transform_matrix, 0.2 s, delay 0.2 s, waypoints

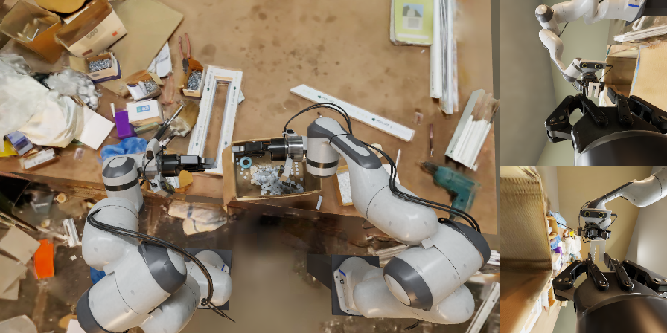R 421 194 348, -7 100 -2, -5 2 100, 34. L 375 268 349, 9 -100 1, -1 -1 -100, 56. Camera 174 135 1285, 20 1 -98, 4 -100 0
right matrix: -0.996 -0.050 -0.067 0.421 -0.069 0.019 0.997 0.194 -0.049 0.999 -0.023 0.348; gripper: 0.034
left matrix: -0.996 -0.008 0.092 0.375 -0.092 -0.010 -0.996 0.268 0.009 -1.000 0.009 0.349; gripper: 0.056

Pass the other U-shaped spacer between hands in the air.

right matrix: -0.996 -0.004 -0.089 0.412 -0.089 0.006 0.996 0.206 -0.003 1.000 -0.006 0.350; gripper: 0.000
left matrix: -0.996 -0.011 0.084 0.376 -0.084 -0.005 -0.996 0.269 0.011 -1.000 0.004 0.350
